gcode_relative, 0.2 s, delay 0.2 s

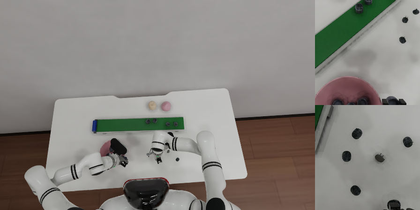R 268 -40 61, -3 5 -100, -95 -32 2, 1. L 268 140 112, 21 -21 -96, -73 -68 -1, 23. Camera 65 -43 1296, 40 -2 -92, -8 -100 -1

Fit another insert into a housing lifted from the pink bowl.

T1 G91 G1 X2.0 Y-7.3 Z5.3 A-0.2 B2.3 C-18.6 S0.0
T2 G91 G1 X-9.5 Y-9.1 Z-40.2 A1.7 B1.8 C-3.9 S16.9
